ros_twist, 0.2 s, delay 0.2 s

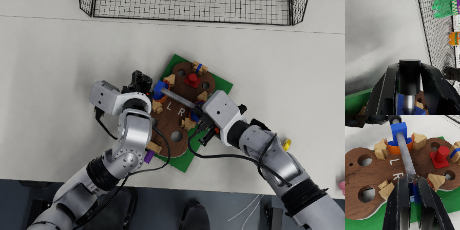R 333 -45 96, 40 75 -53, 88 -48 -1, 5. L 375 97 80, 76 22 -61, 65 -20 73, 22. Camera 144 -33 823, 22 5 -97, 21 -98 0

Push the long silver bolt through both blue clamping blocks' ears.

right_twist: {linear: {x: 0.000, y: 0.000, z: 0.000}, angular: {x: 0.00, y: 0.00, z: 0.00}}
right_gripper: {position: 0.005}
left_twist: {linear: {x: -0.008, y: -0.023, z: 0.001}, angular: {x: 0.00, y: 0.00, z: -0.03}}
left_gripper: {position: 0.010}
